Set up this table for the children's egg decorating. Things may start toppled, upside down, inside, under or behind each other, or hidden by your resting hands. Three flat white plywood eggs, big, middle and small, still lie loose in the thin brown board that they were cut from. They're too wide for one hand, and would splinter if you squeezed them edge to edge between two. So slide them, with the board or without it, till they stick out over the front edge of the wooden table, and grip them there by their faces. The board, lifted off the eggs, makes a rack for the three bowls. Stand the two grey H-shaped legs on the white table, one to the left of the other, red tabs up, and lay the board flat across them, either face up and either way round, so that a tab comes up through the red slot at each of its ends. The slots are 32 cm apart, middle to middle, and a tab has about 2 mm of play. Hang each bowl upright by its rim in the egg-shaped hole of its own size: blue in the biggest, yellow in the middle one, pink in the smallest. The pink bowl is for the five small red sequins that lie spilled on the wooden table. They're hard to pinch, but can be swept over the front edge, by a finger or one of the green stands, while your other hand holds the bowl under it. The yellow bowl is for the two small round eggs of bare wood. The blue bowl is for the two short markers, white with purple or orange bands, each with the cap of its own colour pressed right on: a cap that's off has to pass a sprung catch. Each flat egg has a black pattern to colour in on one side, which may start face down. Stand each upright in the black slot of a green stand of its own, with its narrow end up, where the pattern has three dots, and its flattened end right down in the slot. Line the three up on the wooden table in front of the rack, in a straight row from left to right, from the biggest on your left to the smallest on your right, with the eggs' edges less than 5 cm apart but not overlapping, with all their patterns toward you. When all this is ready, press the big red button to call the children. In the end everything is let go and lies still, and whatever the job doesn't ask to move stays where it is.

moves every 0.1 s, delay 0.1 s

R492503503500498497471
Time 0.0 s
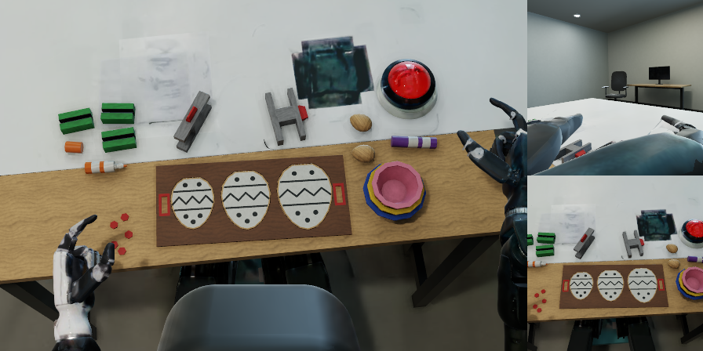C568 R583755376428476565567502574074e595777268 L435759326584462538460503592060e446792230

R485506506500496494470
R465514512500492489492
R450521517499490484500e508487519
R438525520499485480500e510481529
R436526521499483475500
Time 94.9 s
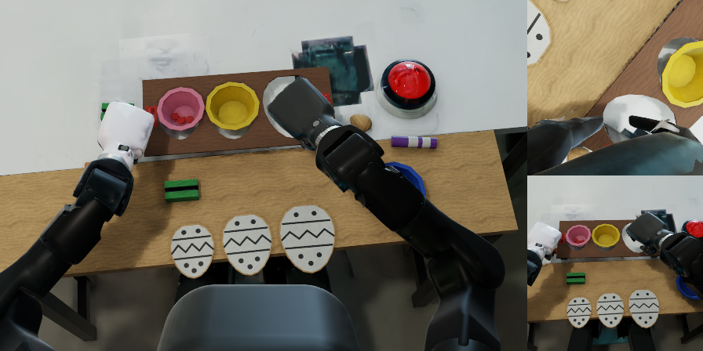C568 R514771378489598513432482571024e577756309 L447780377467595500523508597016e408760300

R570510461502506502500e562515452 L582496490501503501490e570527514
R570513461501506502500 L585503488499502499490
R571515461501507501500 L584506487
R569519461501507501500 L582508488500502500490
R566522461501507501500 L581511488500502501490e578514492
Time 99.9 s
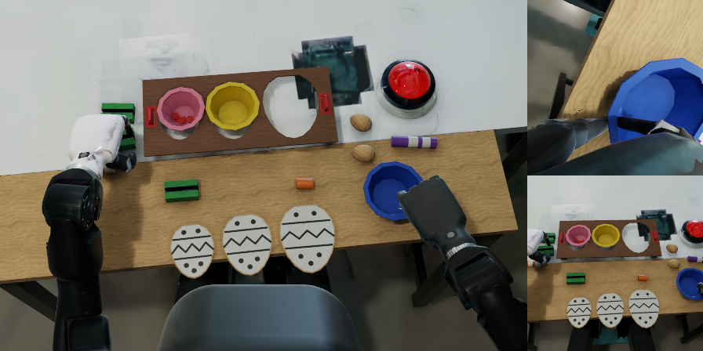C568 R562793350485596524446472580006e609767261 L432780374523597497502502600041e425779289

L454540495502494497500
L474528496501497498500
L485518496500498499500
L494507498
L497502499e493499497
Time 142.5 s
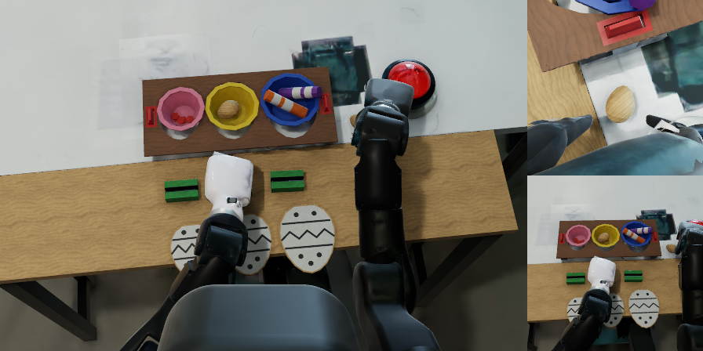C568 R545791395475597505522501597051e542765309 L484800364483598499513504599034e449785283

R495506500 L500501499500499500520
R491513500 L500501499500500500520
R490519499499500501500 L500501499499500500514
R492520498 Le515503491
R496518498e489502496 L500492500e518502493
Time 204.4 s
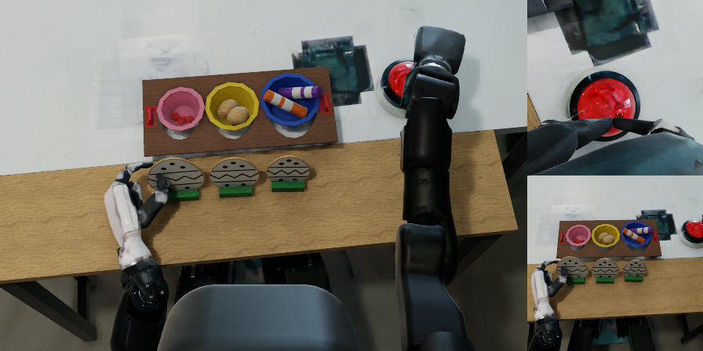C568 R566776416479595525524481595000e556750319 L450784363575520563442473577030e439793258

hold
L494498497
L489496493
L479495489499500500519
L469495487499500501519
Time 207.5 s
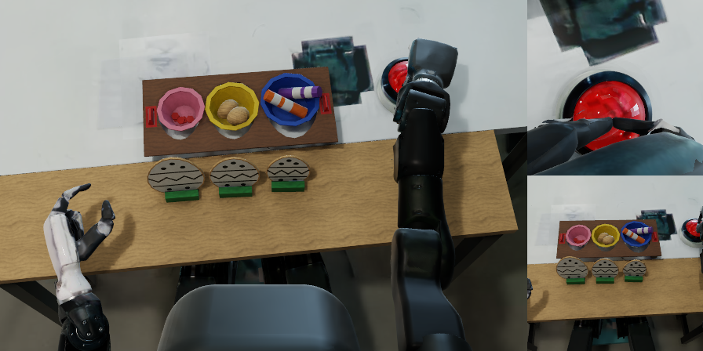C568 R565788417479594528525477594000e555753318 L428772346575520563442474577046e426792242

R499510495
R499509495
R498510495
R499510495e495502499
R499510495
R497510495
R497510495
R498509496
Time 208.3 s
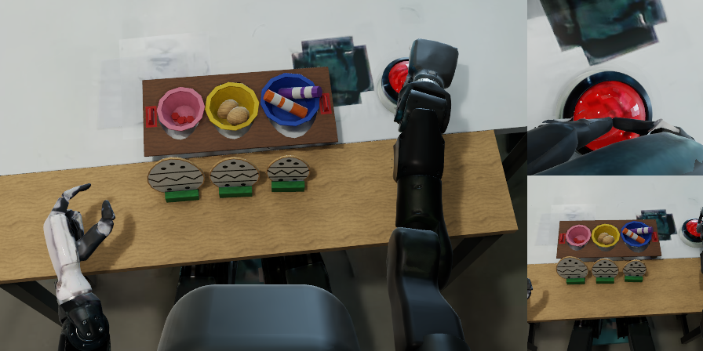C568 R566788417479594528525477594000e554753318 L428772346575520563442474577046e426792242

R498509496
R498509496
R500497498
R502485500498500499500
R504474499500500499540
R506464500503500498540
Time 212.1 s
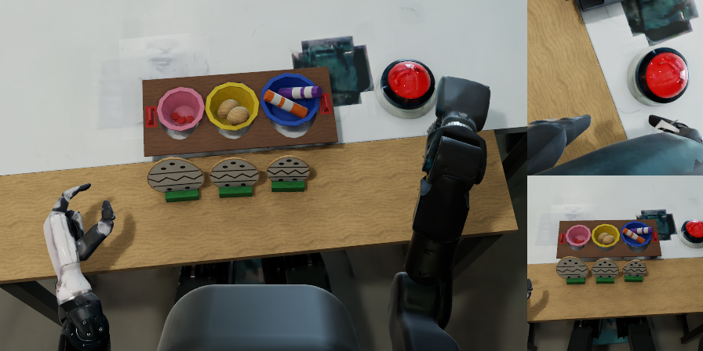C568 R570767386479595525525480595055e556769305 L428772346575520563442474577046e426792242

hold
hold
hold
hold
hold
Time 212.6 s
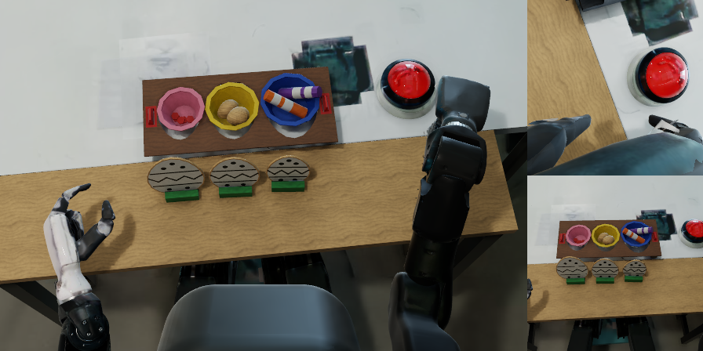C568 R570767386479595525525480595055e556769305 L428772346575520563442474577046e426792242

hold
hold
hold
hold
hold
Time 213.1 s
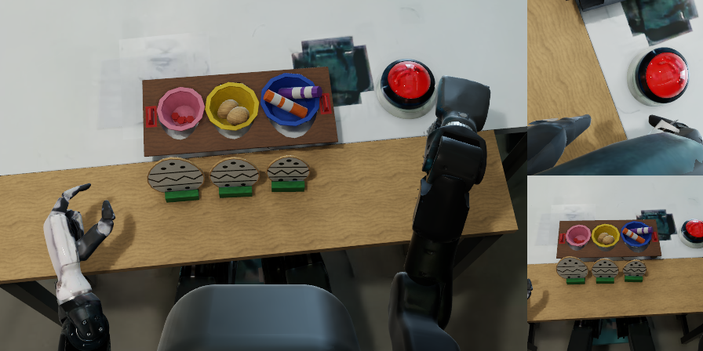C568 R570767386479595525525480595055e556769305 L428772346575520563442474577046e426792242

done
